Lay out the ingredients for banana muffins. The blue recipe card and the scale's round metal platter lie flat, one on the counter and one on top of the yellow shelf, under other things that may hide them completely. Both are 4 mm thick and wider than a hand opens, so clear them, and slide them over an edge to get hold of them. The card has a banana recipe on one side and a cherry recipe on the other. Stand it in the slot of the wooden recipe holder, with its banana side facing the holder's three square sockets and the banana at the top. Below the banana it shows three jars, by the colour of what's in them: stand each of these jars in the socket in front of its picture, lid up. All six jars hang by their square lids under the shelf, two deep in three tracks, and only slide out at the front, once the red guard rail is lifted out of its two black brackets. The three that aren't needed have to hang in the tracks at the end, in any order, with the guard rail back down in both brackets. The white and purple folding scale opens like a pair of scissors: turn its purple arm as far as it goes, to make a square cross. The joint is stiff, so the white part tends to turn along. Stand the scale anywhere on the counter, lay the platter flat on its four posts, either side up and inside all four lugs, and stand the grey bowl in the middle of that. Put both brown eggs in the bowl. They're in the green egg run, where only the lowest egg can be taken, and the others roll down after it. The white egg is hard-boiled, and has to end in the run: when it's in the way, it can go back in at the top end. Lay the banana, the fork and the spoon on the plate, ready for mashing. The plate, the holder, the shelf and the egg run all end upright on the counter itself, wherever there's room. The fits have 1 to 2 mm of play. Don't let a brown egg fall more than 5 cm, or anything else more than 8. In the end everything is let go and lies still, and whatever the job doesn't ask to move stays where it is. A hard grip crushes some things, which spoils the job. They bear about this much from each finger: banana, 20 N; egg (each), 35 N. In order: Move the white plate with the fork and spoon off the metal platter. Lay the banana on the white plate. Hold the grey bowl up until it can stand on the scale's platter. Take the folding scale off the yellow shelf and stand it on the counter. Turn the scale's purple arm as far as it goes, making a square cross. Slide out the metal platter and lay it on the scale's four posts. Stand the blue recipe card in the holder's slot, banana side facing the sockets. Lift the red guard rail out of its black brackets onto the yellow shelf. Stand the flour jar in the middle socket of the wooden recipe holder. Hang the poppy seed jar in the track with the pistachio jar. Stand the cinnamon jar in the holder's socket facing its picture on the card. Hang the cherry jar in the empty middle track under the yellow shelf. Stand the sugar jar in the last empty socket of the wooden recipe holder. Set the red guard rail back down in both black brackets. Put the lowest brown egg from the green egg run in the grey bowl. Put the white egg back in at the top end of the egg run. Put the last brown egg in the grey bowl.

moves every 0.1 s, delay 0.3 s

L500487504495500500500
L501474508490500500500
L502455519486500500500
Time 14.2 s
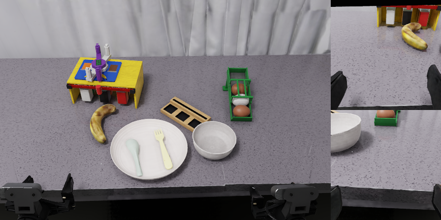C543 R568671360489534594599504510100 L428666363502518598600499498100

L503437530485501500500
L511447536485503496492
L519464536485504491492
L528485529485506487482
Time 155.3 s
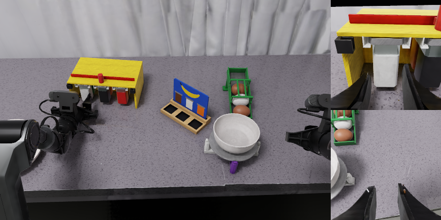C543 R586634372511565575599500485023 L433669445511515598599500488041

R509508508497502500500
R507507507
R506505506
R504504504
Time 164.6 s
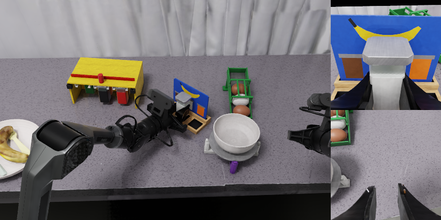C543 R588635374513566574598500482023 L515667431566518573574501433032

hold
hold
hold
hold
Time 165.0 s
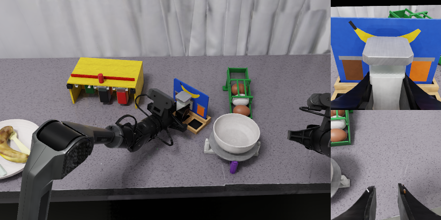C543 R588635374513566574598500482023 L515667432566517574575501433032

hold
L500503500
L500506500499501500490
L500507500
L500507500
L500506500
L499504500
L499502500
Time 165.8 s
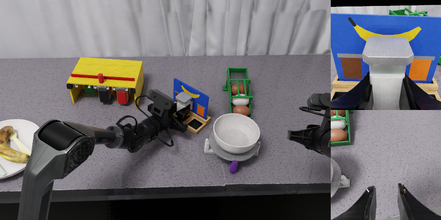C543 R588635374513566574598500482023 L516668432566517573574499433032

hold
hold
L499502500
L499503500
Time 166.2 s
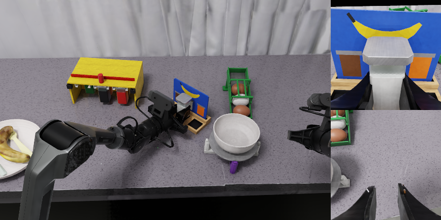C543 R588635374513566574598500482023 L516669432566517573574499433032

L499504500
L499505500
L499505500
L499506500
L499507500
L498508500
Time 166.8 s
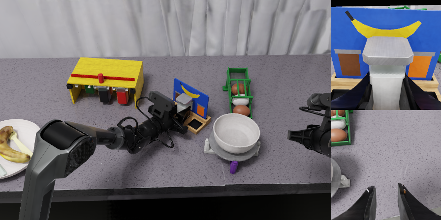C543 R588635374513566574598500482023 L516669432567517573574499433032

L498507500
L498506500
L498506500
L498506499
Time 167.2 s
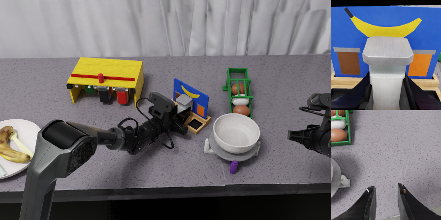C543 R588635374513566574598500482023 L516670432567516573574499432032

L498506499
L498506500
L498506500
L498505499
L499504499
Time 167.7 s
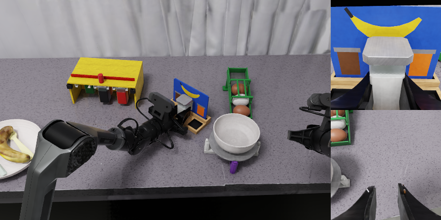C543 R588635374513566574598500482023 L516670432567516573574500432032

L499503499
hold
hold
hold
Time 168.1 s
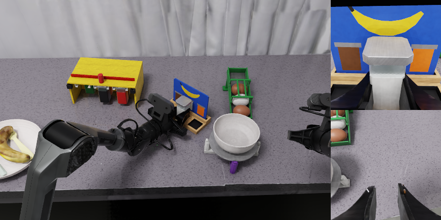C543 R588635374513566574598500482023 L516671432567517573574500433032

hold
L500499500500500501507
hold
L500499500500500501514
L500499500500500501510
L500499500500500501505
L501498500
